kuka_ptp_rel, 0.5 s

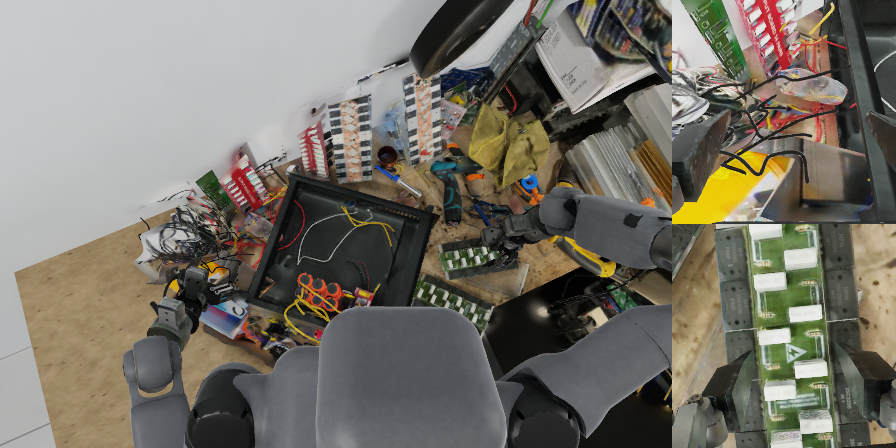R joints -126 -37 45 95 39 8 -35, 371 -306 45, -7 30 -95, 98 21 0, 58. L joints 115 -74 -72 -136 -21 30 36, 298 338 183, 80 -20 -57, -25 -97 -2, 88. Camera 38 56 1267, 31 2 -95, 3 -100 -1

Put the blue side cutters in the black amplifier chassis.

R: PTP_REL {A1 7.79, A2 3.73, A3 -1.35, A4 2.66, A5 5.63, A6 -6.86, A7 -3.17}
R: GRIP(58.6)
